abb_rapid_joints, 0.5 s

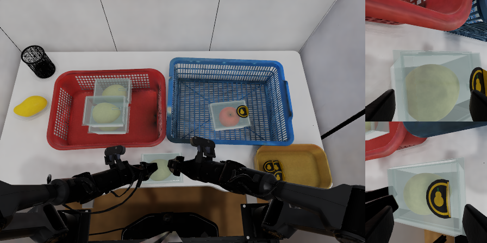R joints 59 75 -28 -6 9 72, 156 -45 129, 33 54 -77, -4 -81 -58, 67. L joints -53 82 -13 8 -23 -64, 163 66 86, 38 -63 -68, -9 -76 65, 70. Camera -21 -21 902, 39 -4 -92, -3 -100 3
T_ROB_R: MoveAbsJ [58.9,75.1,-28.1,-5.8,9.0,72.1], vmax, fine, tool0;
T_ROB_R: g_MoveTo 66.6;
T_ROB_L: MoveAbsJ [-52.6,81.8,-12.6,7.8,-23.3,-63.7], vmax, fine, tool0;
T_ROB_L: g_MoveTo 69.7;

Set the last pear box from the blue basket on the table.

T_ROB_R: MoveAbsJ [64.7,81.0,-40.9,-17.2,32.6,83.7], vmax, fine, tool0;
T_ROB_R: g_MoveTo 49.2;
T_ROB_L: MoveAbsJ [-52.1,81.8,-11.6,6.4,-21.5,-65.0], vmax, fine, tool0;
T_ROB_L: g_MoveTo 69.4;
